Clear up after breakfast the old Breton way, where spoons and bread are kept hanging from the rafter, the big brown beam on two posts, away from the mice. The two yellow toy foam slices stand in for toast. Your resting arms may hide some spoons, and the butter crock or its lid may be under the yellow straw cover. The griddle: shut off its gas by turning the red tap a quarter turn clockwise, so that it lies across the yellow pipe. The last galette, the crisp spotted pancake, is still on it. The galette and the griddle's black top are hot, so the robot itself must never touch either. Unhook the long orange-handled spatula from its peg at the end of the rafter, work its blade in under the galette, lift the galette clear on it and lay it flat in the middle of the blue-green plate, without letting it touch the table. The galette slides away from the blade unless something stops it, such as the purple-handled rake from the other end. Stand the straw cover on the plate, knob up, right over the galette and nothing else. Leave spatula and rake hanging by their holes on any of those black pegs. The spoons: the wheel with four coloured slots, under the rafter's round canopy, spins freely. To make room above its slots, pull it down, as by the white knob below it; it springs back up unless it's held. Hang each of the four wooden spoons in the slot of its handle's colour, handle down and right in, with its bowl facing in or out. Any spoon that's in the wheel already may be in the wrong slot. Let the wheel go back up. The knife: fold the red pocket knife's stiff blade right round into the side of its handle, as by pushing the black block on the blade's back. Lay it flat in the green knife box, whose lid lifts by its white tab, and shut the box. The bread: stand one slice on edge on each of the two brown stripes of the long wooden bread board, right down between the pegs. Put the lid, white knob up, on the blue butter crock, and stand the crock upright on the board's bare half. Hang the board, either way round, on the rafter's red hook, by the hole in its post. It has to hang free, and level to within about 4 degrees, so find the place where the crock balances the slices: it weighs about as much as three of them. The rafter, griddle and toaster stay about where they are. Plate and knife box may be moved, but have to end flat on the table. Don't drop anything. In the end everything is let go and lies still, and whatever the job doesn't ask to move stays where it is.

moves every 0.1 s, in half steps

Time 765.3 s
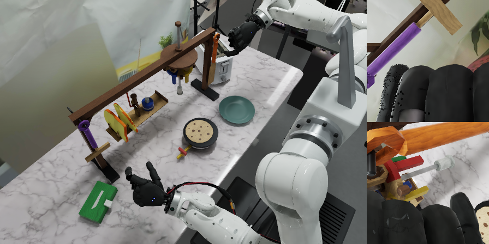C554 R547681482475595520573505568041e659647459 L461703349474497597403498474048e573695271

R503508511509496500500
R503510511509496500500
R502508513510496503500
R502508513510496503500
R503510508
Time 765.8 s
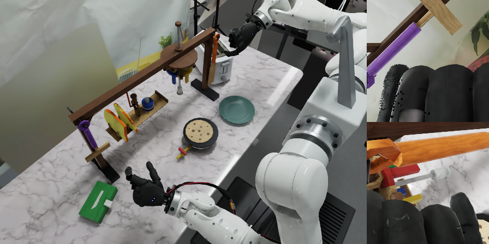C554 R548683485473593526571500570041e660646459 L461703349474497597403498474048e573696271

R503506504
hold
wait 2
R495510497508500506500 L475496514500490500500
R487516495513500514500 L448492527500480500500
R483520489515498515500 L438486537500476500500
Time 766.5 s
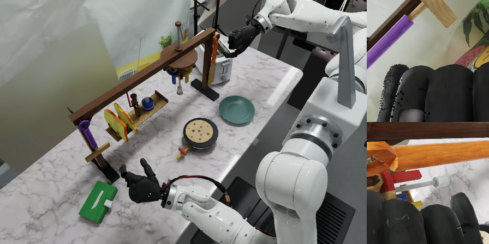C554 R546685485467589533571500570041e661644458 L454703352465498594406498465048e570699278

R483520489517500515500 L436486536501474498500
R484522487516500517500 L436486536503474499500
R485524485515498515500 L439486536502476501500
R484524487517498515500 L437488535500476500500
R481524488518498518500 L435488534500474500500
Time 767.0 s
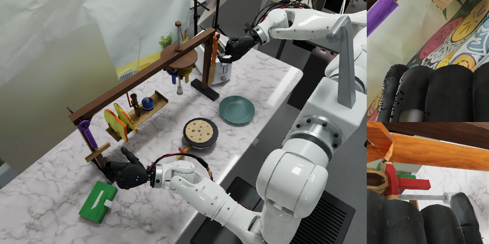C554 R541689484454576546571500570041e664642457 L438699360444498583417499444048e559707297

R486522488513498514500 L446490530500478500500
R482524491513500514500 L446490530500476500500
R479522493516500517500 L443492527500474500500
R484524492511498513500 L452492527503480499500
R486522502503500506500 L460496524501490498500
